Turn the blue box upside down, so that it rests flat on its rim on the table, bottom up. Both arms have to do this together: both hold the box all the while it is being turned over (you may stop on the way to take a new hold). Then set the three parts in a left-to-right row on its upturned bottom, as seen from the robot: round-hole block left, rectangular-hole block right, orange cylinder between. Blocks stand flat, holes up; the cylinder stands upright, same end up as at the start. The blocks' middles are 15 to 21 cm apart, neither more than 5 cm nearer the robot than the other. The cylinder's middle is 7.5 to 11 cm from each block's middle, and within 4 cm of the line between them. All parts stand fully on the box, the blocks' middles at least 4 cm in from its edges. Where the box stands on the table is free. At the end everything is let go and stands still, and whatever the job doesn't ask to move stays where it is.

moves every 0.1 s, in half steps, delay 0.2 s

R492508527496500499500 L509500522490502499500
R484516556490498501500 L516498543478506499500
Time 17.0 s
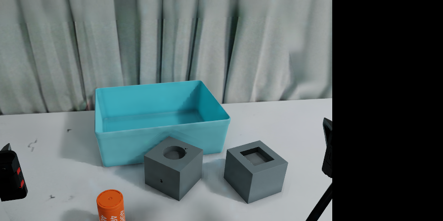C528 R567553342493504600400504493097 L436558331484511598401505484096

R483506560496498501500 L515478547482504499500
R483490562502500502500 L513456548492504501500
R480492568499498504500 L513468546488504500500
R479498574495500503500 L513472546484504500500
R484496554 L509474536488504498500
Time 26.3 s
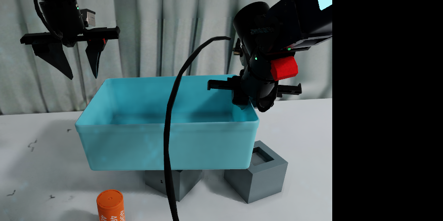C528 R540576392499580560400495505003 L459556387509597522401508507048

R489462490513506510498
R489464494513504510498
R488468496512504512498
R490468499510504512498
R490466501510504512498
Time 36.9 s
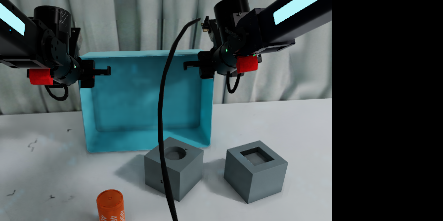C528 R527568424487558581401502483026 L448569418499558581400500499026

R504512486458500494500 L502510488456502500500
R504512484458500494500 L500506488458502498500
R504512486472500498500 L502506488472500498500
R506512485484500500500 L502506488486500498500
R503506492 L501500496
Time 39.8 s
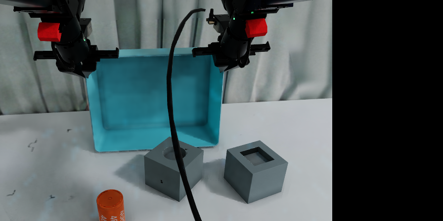C528 R534566423490577564402502482004 L454566416499578562400500498004

R534466519557498508497 L572464521558500506497
R526478518557496508497 L570476520558500506497
R518482517558496506497 L570480520558502504497
R512490518558496506497 L562490521558504504497
R508500517558494506497 L558502521556506502497
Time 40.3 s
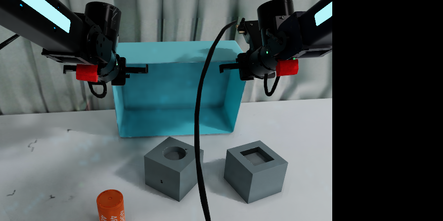C528 R548569424490551586401505486004 L467568417494553585400495496004

R501516518558494506497 L552516520556506504497
R500526516556492506497 L550526517554508504497
R492528511546492505497 L543526512544508504497
R489526504536492503497 L540524506536510505497
R484520500522492503497 L534518503522510503497
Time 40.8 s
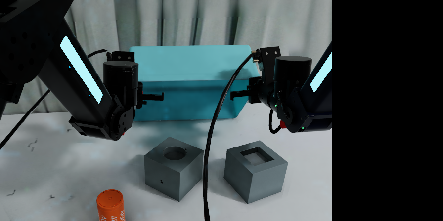C528 R555577428491514599401507490004 L474576422491517598400494492004

R482518497512492502497 L532514501514510504497
R468510495504480503497 L541506498504522503497
R456504494499468504497 L551500497500532500497
R451502491497456506514 L557500496496548497514
R442502485495444507513 L560500493497556495513
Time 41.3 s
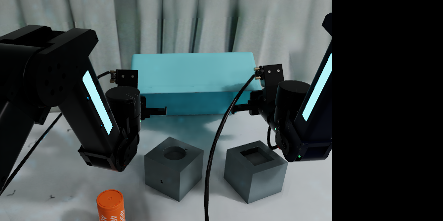C528 R556581429489501599401507489004 L475581422493503600400494494004

R436504479495438509520 L556500488495560495520
R447502478495440509511 L555496484495560495511
R451504473491442507517 L556498478494562497517
R456506469489442504511 L555498472492562499512
R459508466488444500516 L551500467492562501516
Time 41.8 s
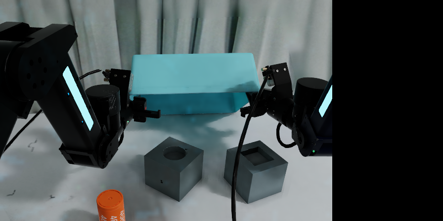C528 R553582428459503591409504459029 L478582423523506597403498523030

R463508464490444499511 L550500465492562503511
R465514461489444494515 L546506460491560507515
R468516457487444492510 L543510458488558510510
R470526453484448487514 L541516455486556512514
R473530452482450485510 L537520455484554516510
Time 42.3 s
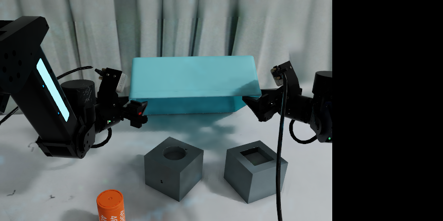C528 R552584425432511572428502431055 L481584419554514583416501554056

R476536454482454483512 L535526455483550518512
R480540457483456481507 L531530456483548520507
R478550458481462477500 L528540460482542524500
R478562458480468473500 L526550463480536527500
R477568464478474471500 L527556468480532529500
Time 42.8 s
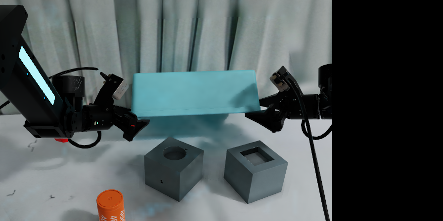C528 R552591420419532549449503414073 L482592413571535562434502575074

R476572472478478469500 L530560472480530529500
R475568478480482469500 L529556480482524530500
R474560482482488471500 L529548482484520526500
R474538484486490484500 L531526484490518515500
R477524489491492493500 L526516488495516507500
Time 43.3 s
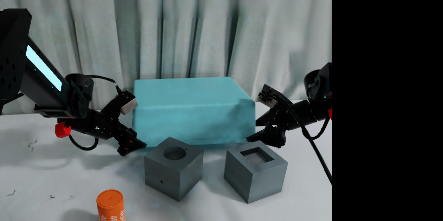C528 R554607417428561532461503408074 L481608411564563544443501582074

R481524489492494497500 L524514491495514503500
R480524487492496499500 L524514489496512501500
R488520486492496501500 L516510484496510497500
R494514487492496503500 L511502483499510496500
R494512485492496503500 L511500483499510494500
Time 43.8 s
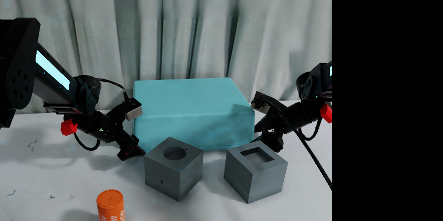C528 R554611418433568530464505407074 L480612411559571539445500584074

R500508486492498503500 L506500485497508493500
R506506489493500503500 L500498486499506494500
R509506491493500503500 L494498489499506496500
R513506492493500503500 L491496493
R511508492493502503500 L493494495
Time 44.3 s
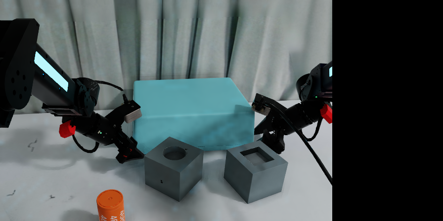C528 R554612417432568527466503406074 L480613409561571536447501585074

R507506493495502503500 L496494497
R501506494 L503492496
R499506494 L503492496
R501506494 L503492496
R501506494 L503492496
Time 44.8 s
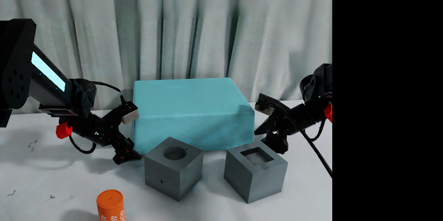C528 R556612417432568527466502406074 L479614409561571536448501585074

R501506494 L502494498
R501504496 L500494500
L500496500
L500496502
L500496502
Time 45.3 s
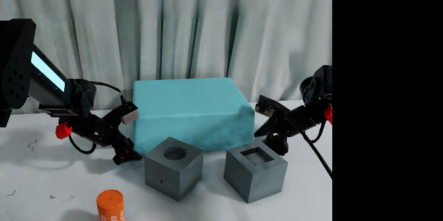C528 R556613416431568526466501406074 L479613408562570535449502586074

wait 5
R509474495 L493474493
R518448490 L486450488
R525428479500494498500 L476438482500496500500
R528424472502488498500 L471448478498492500500
R527430451502484498500 L455446463498486498500
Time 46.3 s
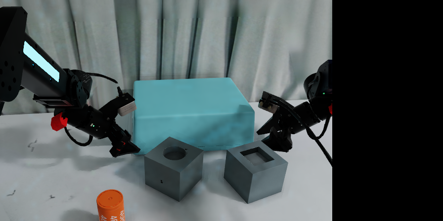C528 R558608415431568525465499406074 L477606408562569536449501586074

R529432440502484498500 L440436457498482498500
R512446445502486498500 L438436465500482498491
R493460454502486500500 L448446470500484498491
R480470459502488500500 L455458465498486500494
R462472454502486500500 L457458465498486500490
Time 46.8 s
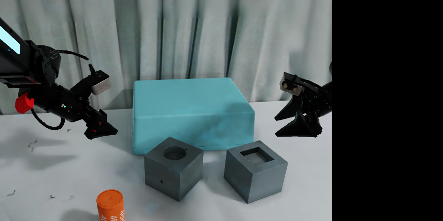C528 R564594405430569520474501404074 L465589401558568544440500580069

R448472452502484498500 L454456467498484498491
R440474453504482499500 L450458468498484498495
R435478458504482499500 L452458467498484498495
R437482462504484499500 L457456465498486498500
R435486462504484499500 L458456468498486498500
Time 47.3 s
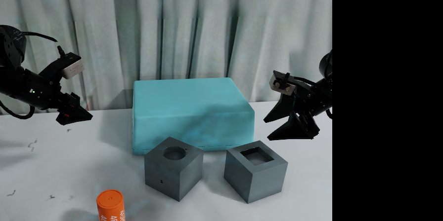C528 R553589393428569511485499401074 L454577393554567551431500573056

R457490476502490498500 L473476478496490499500
R457490478502490498500 L473476476496492499500
R447490472502488498500 L466470471496490497500
R433488464502484498500 L454454467498486498500
R453490475502488498500 L469472477498490498500
